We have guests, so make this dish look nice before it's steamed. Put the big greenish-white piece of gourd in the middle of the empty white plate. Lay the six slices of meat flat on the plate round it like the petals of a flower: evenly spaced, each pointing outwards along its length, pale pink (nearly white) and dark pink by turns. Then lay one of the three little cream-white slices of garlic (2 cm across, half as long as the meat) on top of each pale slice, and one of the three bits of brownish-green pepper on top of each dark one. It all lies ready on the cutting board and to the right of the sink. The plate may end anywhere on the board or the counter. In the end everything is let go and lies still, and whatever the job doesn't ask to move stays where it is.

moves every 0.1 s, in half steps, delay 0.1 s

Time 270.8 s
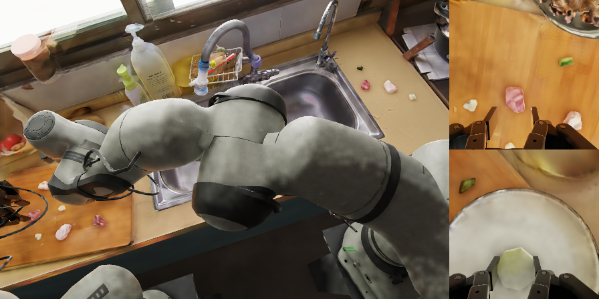C563 R375695331483598510554500584044e494591292 L324688300500600500466500594046e395542254

R498512501
R498514500
R500518500
R500500500
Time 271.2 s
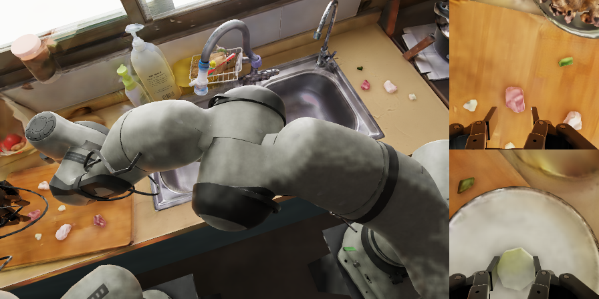C563 R375696331483598511554500584044e494592292 L324688300500600500466500594046e394542254

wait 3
L498504500500492500500
L495510497500486502500
L493514494498484501500
L497514497498492500500
L498512500
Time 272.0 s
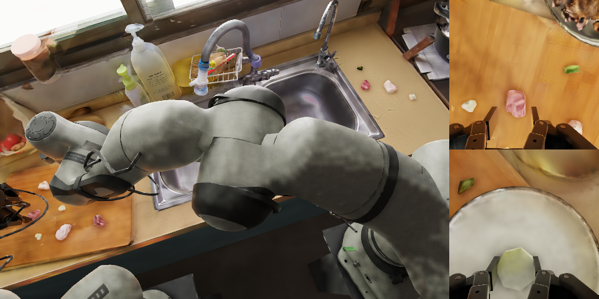C563 R375696331483598511554500584044e494592292 L323690299500600500458500591046e393542255

L498508501
L500510500
L500512502
L500512502
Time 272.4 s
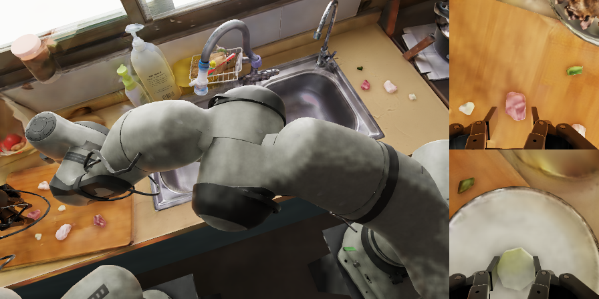C563 R375696331483598511554500584044e494591292 L323692299500600500458500591046e392543256

L498512501
L498512500
L498510500
L500512502
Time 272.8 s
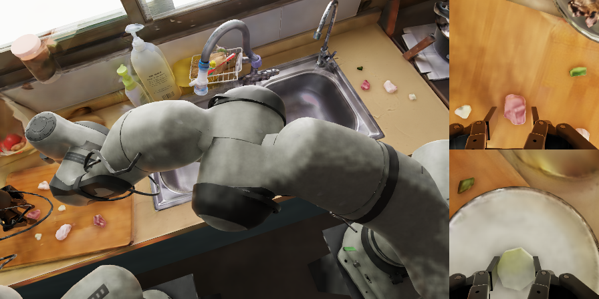C563 R375696331483598511554500584044e494591292 L323695299500600500458501591046e391545257

L500512502
L498512501
L498510501
L498508501
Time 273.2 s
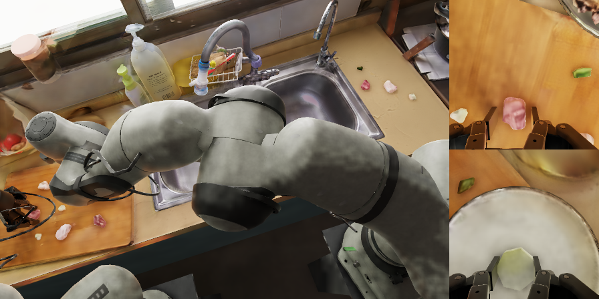C563 R375696331483598511554500584044e494591292 L323697299500600500458500591046e389546258

L500514500
L500500500
hold
L500498500
hold
R500500500500500500514 L500496498500500500460
R500500500500500500511 L500492498500500500460
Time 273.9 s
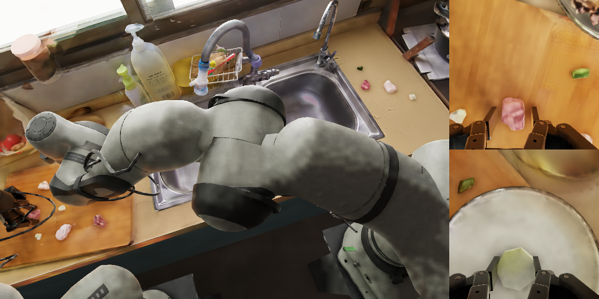C563 R375696331483598511554500584044e494591292 L323697300500600500458500591045e389546258

R500500500500500500511 L502494499500500500460
R496496501500500500505 L502496499498500500466
R496484501 L502498499498500500475
R498474501 L500498498500500500479
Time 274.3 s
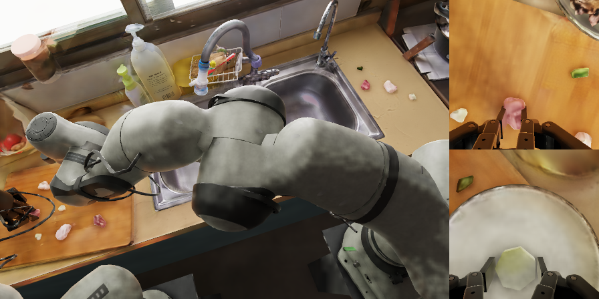C563 R375696331483598511554500584055e495590292 L323697299500600500458500591021e390546258

R517452498500504502500 L500498498500500500479
R538438495498508501500 L500498498500500500479
R585450490498516501500 L502484500
R616476487496522501500 L503470503500502500490
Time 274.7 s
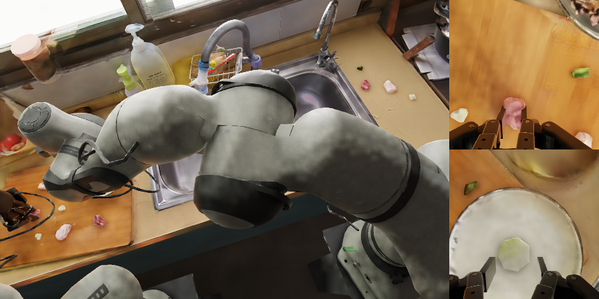C563 R380686331483598510558501581055e499580291 L323696299500600500458500591021e391545257

R643500490497526505488 L528446521501522502490
R648500491497528505488 L550432539503540505490
R650496494497528503492 L582450568506558508490
R645496495495528503500 L596474579508574510490
